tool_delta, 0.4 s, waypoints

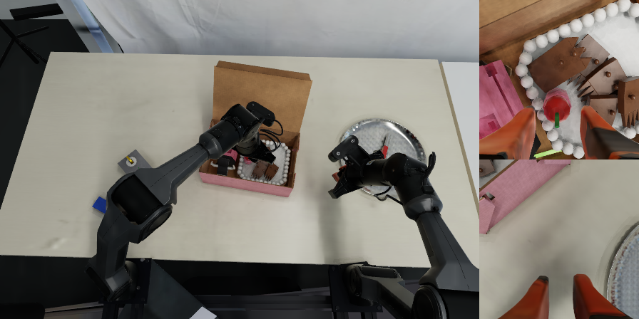R 258 755 258, -24 93 28, 77 0 64, 21. L 24 787 336, 10 99 13, 82 -1 -57, 35. Camera 885, 0 93 37, 100 0 0

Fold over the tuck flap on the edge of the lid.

R522461515510506482507 L544454403519527549516
